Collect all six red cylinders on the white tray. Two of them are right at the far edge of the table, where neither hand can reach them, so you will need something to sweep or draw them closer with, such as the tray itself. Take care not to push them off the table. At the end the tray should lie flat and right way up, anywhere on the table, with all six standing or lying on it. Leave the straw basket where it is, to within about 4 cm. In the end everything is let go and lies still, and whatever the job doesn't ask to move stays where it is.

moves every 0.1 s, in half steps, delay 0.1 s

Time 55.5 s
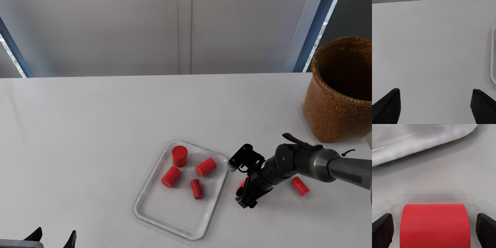C553 R542682335479596516563501578080 L435651296501542591600507495069

R500500500500500498460
R500500500500502498460
R502500502500502500460
R502500502500502500460
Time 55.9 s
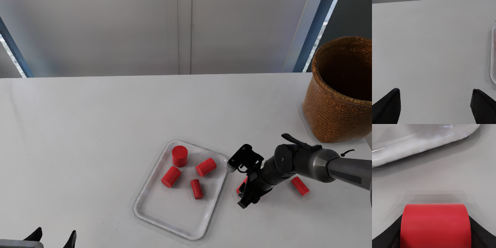C553 R541682335479596516563501577048 L435651296501542591600507495069

R502500502500500500460
R498486500
R496472500
R468454504498506500490
R437436510498510502490
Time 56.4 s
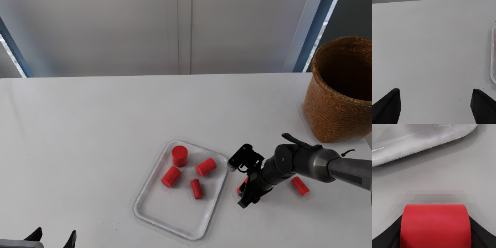C553 R541681335480597516564501577048 L435651296501542591600507495069

R391436512496518502490
R361446508494524500490
R342460497494530498490
R341470485494534496490
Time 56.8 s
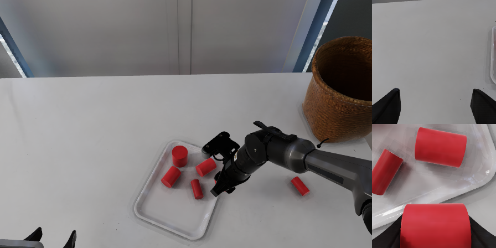C553 R522672336481597515570503571048 L435651296501542591600507495069

R343472469500538498490
R346470459504540498490
R364484454506538500490
R384498453506536502490
